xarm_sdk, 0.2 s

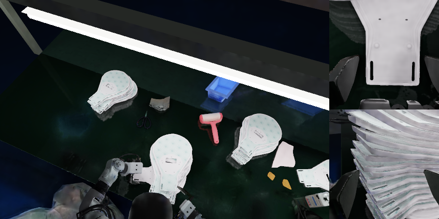R 166 -51 98, 63 77 -11, 77 -64 -1, 82. L 264 117 14, 0 -58 -81, -100 -3 1, 82. Camera 42 -18 1079, 49 3 -87, 8 -100 1
right.set_servo_cartesian([165.9, -51.1, 98.4, -175.7, -83.9, 46.3])
right.set_gripper_position(850)
left.set_servo_cartesian([264.0, 116.6, 14.2, 179.1, -35.5, -88.0])
left.set_gripper_position(850)

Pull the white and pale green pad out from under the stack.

right.set_servo_cartesian([176.6, -47.1, 106.3, -173.5, -84.4, 43.8])
left.set_servo_cartesian([262.9, 115.8, 11.1, 178.9, -35.1, -88.3])
left.set_gripper_position(432)
